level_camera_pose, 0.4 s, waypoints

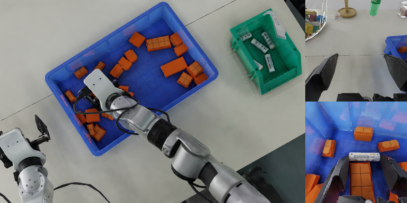R -153 1002 264, -56 62 55, 71 1 71, 50. L -305 901 142, -40 43 81, 89 -1 45, 81. Camera 1017, 0 98 22, 100 0 0
R462751316444562555571501571050 L424725286460543581589499545081

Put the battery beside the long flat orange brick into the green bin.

R462746316444561555571501571007 L424725286460543581589499545082
